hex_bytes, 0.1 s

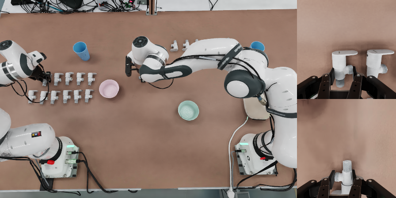R -37 1006 519, 1 100 0, -3 0 100, 41. L -656 1009 504, 0 100 0, 100 0 3, 41. Camera 1025, -1 94 35, 100 1 0

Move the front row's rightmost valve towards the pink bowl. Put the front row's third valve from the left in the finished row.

800800800800800800FDD7FA7FD7FE800800800FDD
